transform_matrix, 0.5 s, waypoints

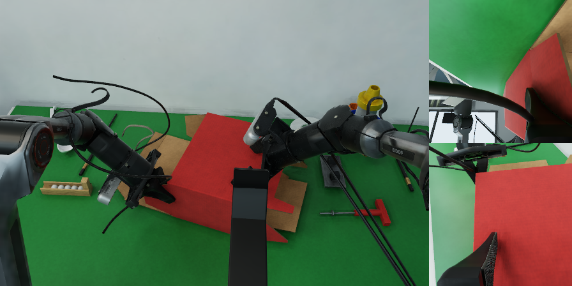R 352 -33 150, 25 66 -71, 93 -36 0, 100. L 316 132 80, -12 -68 -72, 99 -17 -1, 4. Camera -196 11 752, 71 3 -70, 5 -100 0
right matrix: 0.259 0.932 0.254 0.352 0.657 -0.363 0.661 -0.033 0.708 -0.004 -0.706 0.150; gripper: 0.100
left matrix: 0.118 0.986 -0.121 0.316 0.710 -0.169 -0.683 0.132 -0.694 -0.006 -0.720 0.080; gripper: 0.004

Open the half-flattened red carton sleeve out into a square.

right matrix: 0.108 0.987 0.119 0.382 0.689 -0.161 0.707 -0.079 0.717 0.006 -0.697 0.159
left matrix: 0.043 0.998 -0.052 0.316 0.714 -0.067 -0.697 0.134 -0.699 -0.007 -0.716 0.080; gripper: 0.000
